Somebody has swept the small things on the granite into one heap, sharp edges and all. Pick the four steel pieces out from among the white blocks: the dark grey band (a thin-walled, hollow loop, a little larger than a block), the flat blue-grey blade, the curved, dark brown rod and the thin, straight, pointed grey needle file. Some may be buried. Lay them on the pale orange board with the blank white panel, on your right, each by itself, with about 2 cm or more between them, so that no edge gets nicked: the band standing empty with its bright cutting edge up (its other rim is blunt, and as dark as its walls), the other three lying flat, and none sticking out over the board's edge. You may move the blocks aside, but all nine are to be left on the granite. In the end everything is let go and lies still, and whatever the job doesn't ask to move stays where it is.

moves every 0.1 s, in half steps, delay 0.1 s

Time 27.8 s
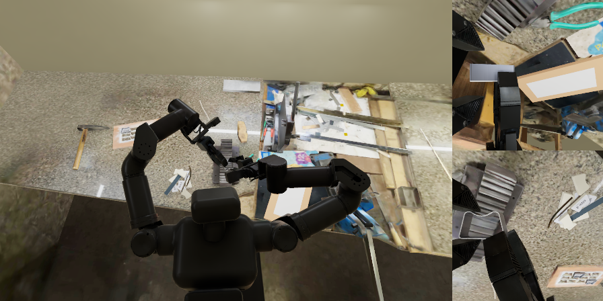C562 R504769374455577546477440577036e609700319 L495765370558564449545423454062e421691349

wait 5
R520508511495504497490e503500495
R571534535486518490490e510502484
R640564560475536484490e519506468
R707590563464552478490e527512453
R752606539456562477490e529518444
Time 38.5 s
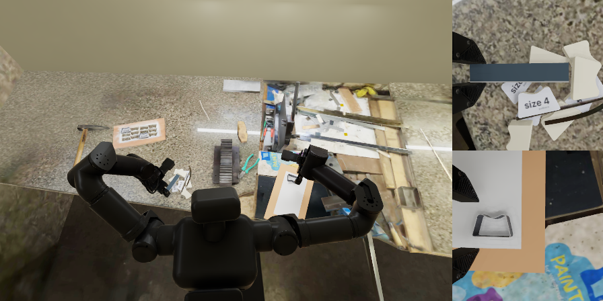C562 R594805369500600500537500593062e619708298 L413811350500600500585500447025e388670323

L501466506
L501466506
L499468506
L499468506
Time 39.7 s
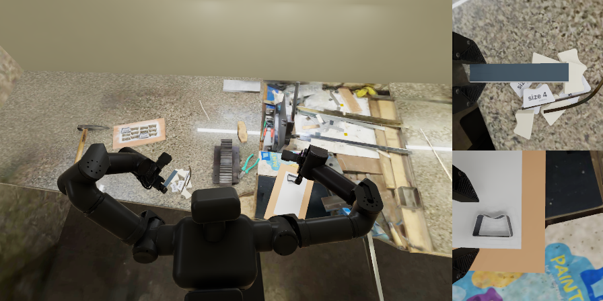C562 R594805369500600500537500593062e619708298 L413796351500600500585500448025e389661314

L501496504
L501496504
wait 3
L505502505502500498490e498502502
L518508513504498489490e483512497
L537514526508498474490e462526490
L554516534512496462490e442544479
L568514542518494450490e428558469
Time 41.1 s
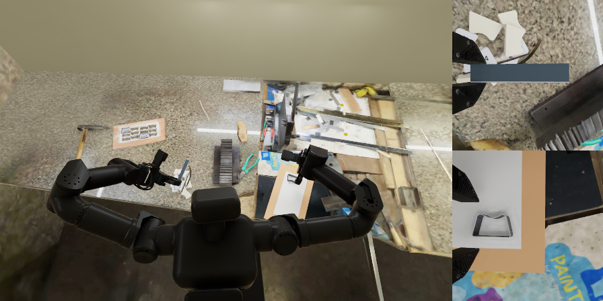C562 R594805369500600500537500593062e619708298 L436797364552583520575466443025e370679304

L585444512531502428490e438624431
L575430500535504429490e451628427
L566420483535506431490e467630424
L554418471536506437490e482628426
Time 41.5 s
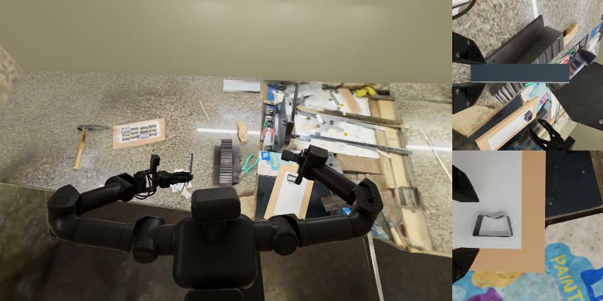C562 R594805369500600500537500593062e619708298 L453783365586541531550450429025e359702291

L544420460537506443490e496620430
L535424454536506449490e507608434
L529428455534506458490e515594443
L519444456527502467490e516574451
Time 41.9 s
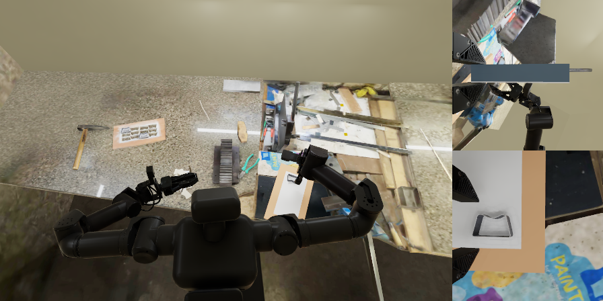C562 R594805369500600500537500593062e619708298 L463766356596498529526457413025e358724278

L512464464518502477490e516554463
L506480477510500486490e511532478
L501494494503498493490e505514491
hold
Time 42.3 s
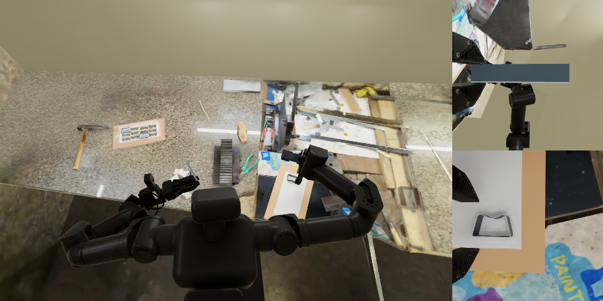C562 R594805369500600500537500593062e619708298 L465759350595481527519465408025e361734272

hold
hold
hold
R492500499500498502500e500500500
R472502501499494506500e499496506
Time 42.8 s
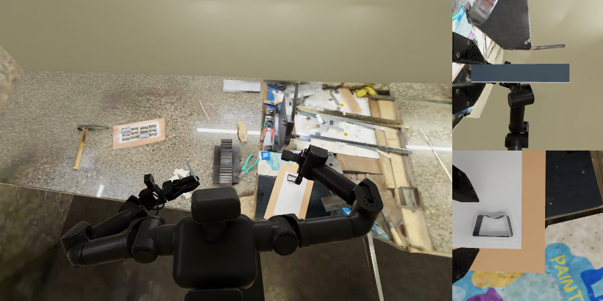C562 R594804369500600500537500593062e619708298 L465759350594481527519464408025e361734272

R443502501498488512500e495490517
R417500502497480517500e492484528
R392496498496476523500e489480534
R367492492495474529500e485476543
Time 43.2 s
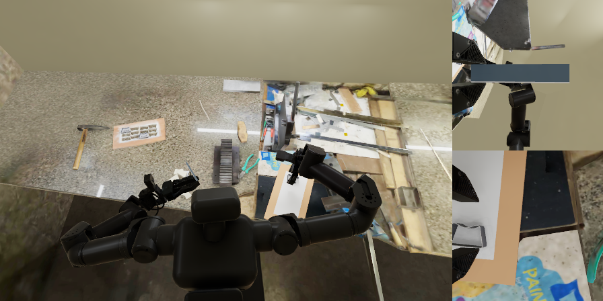C562 R580805369489599497528506596062e618706302 L465759350594480527519464408025e361734272

R345482485493472534500e480474550
R330472477492472540500e475474555
R315462470491472544500e471474558
R310450465489476546500e465476560
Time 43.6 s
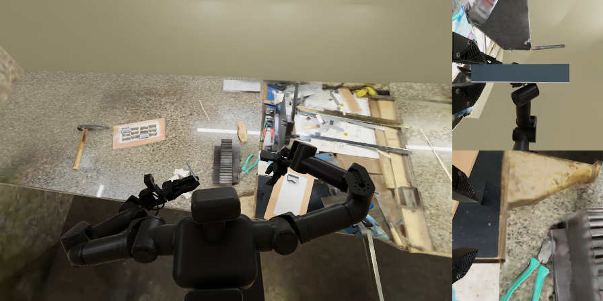C562 R547800365463592488506516599062e613701311 L465759350594480527519464408025e361734272

R305434459490482550500e461478561
R308420457488486551500e459480559
R316408455486490551500e455484560
R325402462484496549500e453488558
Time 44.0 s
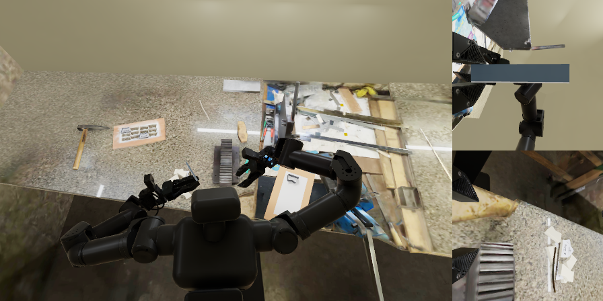C562 R507784357434571475488523597062e606697323 L465759350594480527519464408025e361734272

R343400469483500545500e452490555
R359400479483504543500e452492551
R378406488482508539500e455496544
R398418495483508533500e458498537
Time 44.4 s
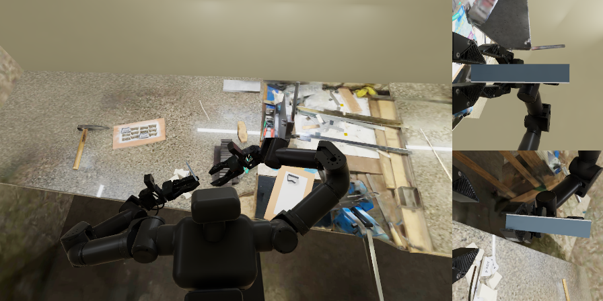C562 R475762352414541471482529594062e597695333 L465759350594480527519464408025e361734272

R415428500486508527500e461500533
R434444505487508520500e468500526
R454460506490506516500e477502518
R472478505495504509500e486502511
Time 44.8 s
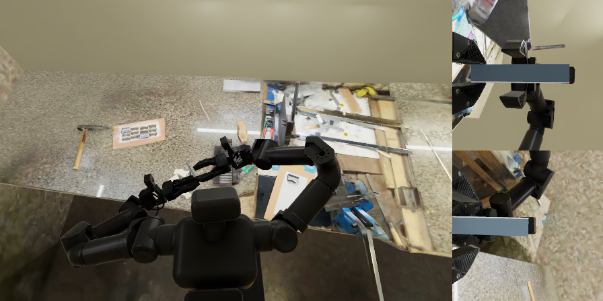C562 R459748353406522473482536592062e590695339 L465759350594480527519464408025e361734272

R488492502e493500505
R496498499
hold
hold
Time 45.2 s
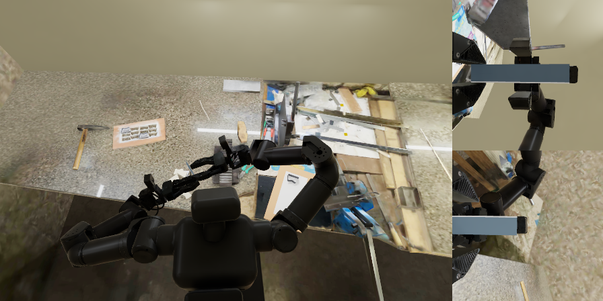C562 R457746354405519474483536592062e588695340 L465759350594480527519464408025e361734272

hold
R498502500500500500460
R500502500500500500460
R500500500500500500460
R500500500500500500465
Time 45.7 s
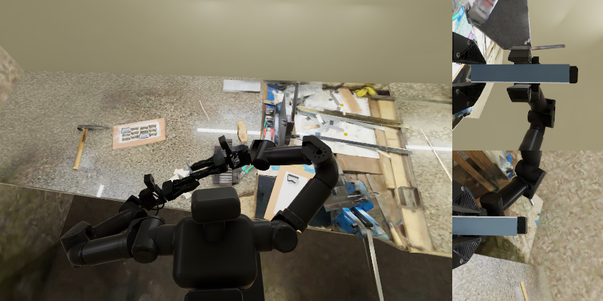C562 R457746353405519474483536592030e588695340 L465759350594480527519464408025e361734272

R500500500500500500476
R500500500500500500476
R500500500500500500476
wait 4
L500500500500500500538
L500500500500500500538
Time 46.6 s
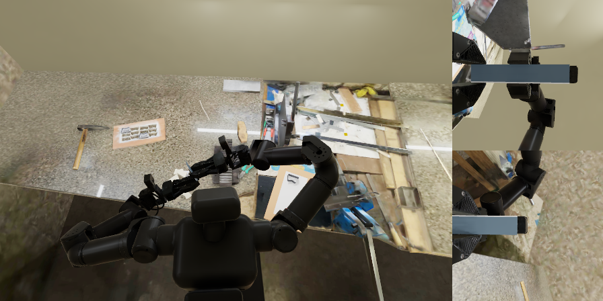C562 R457746353405519474483536592025e588695340 L465759350594480527519464408026e361734272

L500500498500500500534
L500500498500500500517
L500500498500500500506
hold
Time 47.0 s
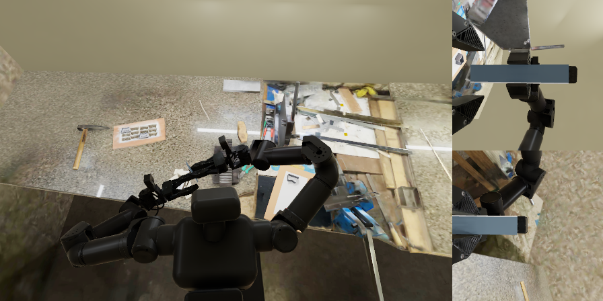C562 R457746353405519474483536592025e588695340 L465759350594480527519465408061e361734272

hold
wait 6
R508512501501500496490e504496497
R533542501503500483490e512488488
R572582504509500468490e524480476
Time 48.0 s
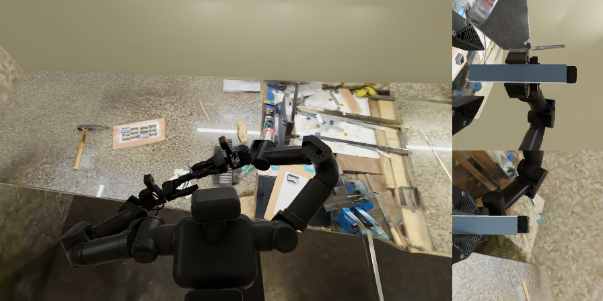C562 R458749353406522474483536592025e589694339 L465759350594480527519465408062e361734272

R614614514513502455490e536472462
R655636521515504443490e544468450
R695644527516508435490e550466437
R728636529515512431490e555470428
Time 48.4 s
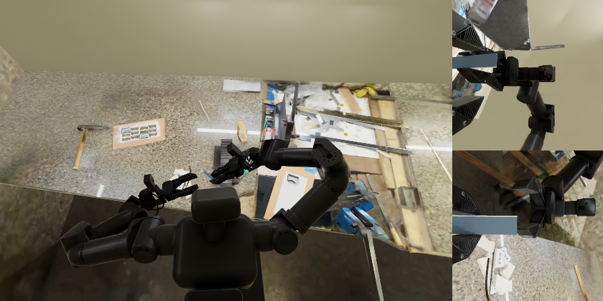C562 R484774355420556478496531595025e596689332 L465759350594480527519465408062e361734272

R749624524513516429490e556480422
R758606516511518431490e554490420
R753584507510518438490e550500421
R735564498509520442490e544508424
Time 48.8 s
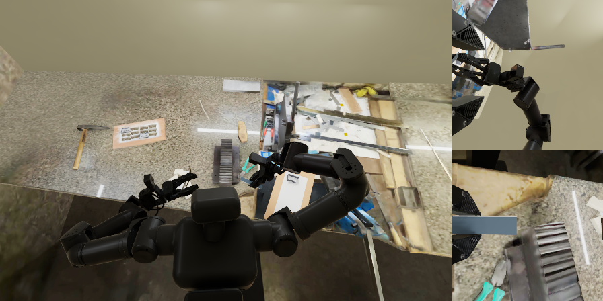C562 R536800359457590491518519597025e606686317 L465759350594480527519465408062e361734272

R707548490508520448490e538516433
R672534486507516456490e531522442
R635524484505514467490e525522453
R593514487502510477490e517520467
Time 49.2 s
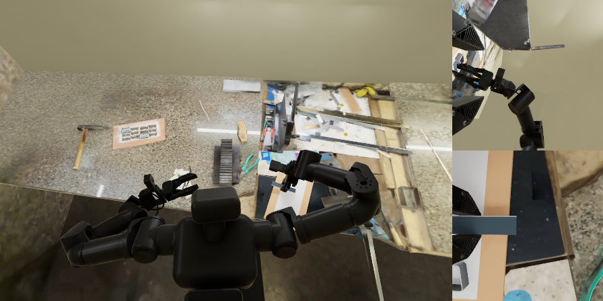C562 R577809357491600499533504594025e613689305 L465759350594480527519465408062e361734272

R554508493502506488490e509512480
R518502497e505506491
R504500499
hold
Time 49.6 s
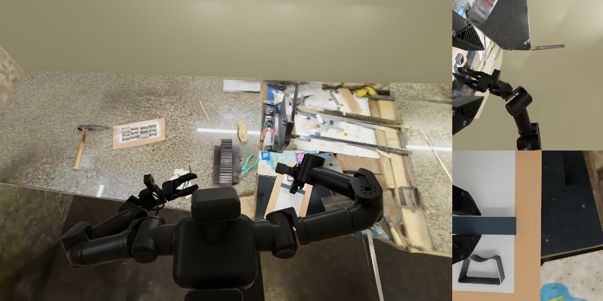C562 R587811356500600500537500593025e615691301 L465759350594480527519465408062e361734272

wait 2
R500506500
R500512500
R502518502
R502518502
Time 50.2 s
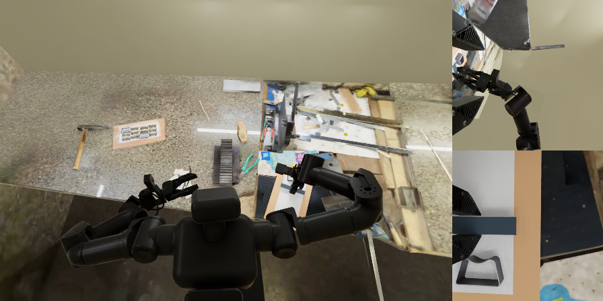C562 R587812355500600500537500593025e616692301 L465759350594480527519465408062e361734272

R500514500
R498510500
R498504502500500500514
R499502504500500500514
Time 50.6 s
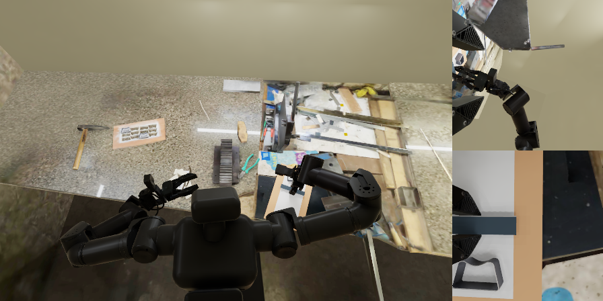C562 R587815355500600500537500593025e616694302 L465759350594480527519465408062e361734272

R501500504500500500513
R500500500500500500505
hold
hold
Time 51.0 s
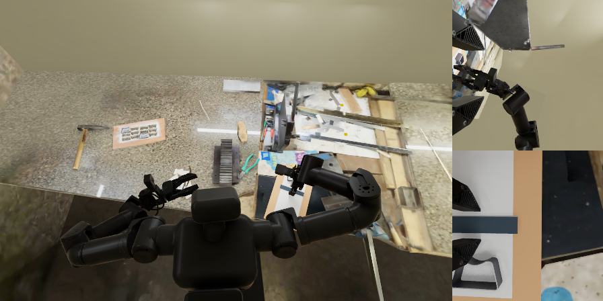C562 R587815356500600500537500593037e616694302 L465759350594480527519465408062e361734272

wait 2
R500488500
R500476500
R503480504
R503480504502500500524
R502474500500500500524
